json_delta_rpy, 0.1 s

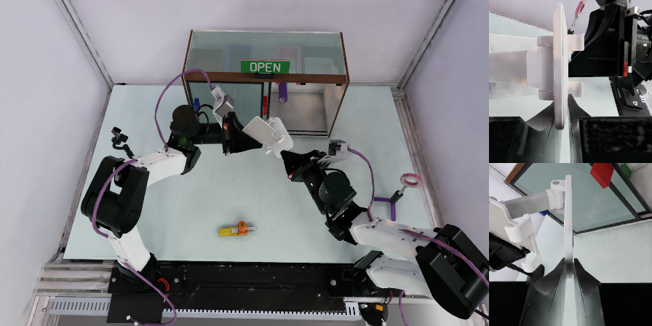R 301 -86 213, 92 39 4, 30 -65 -70, 6. L 317 -7 237, 0 -100 6, -93 3 36, 5. Camera -169 6 955, 51 2 -86, 2 -100 -2

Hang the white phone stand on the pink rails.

{"right": {"position": {"x": -0.1, "y": 0.8, "z": -0.2}, "grip": 0.00}, "left": {"position": {"x": -0.2, "y": -0.3, "z": 0.6}, "grip": 0.00}}
